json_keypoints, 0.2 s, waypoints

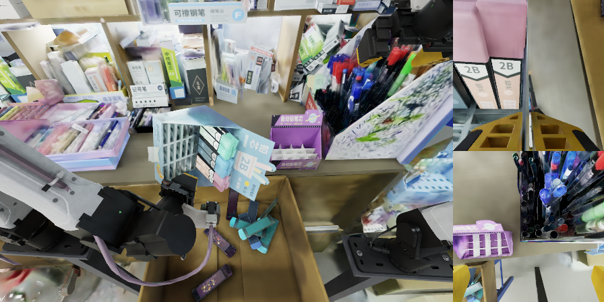R 277 -349 328, 51 0 -86, -1 -100 0, 94. L 118 65 104, 92 -31 -24, -20 17 -97, 3. Camera -157 -43 499, 69 6 -72, 6 -100 -2
{"right": {"points": [215.4, -348.6, 431.0, 277.2, -291.7, 328.1, 276.1, -405.7, 327.5]}, "left": {"points": [7.8, 101.4, 133.4, 115.9, 66.6, 93.0, 120.5, 62.7, 115.2]}}

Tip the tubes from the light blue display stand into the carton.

{"right": {"points": [215.4, -348.6, 431.1, 277.2, -291.8, 328.2, 276.1, -405.8, 327.7]}, "left": {"points": [-0.1, 92.3, 133.3, 111.9, 63.8, 99.2, 112.7, 53.1, 117.4]}}
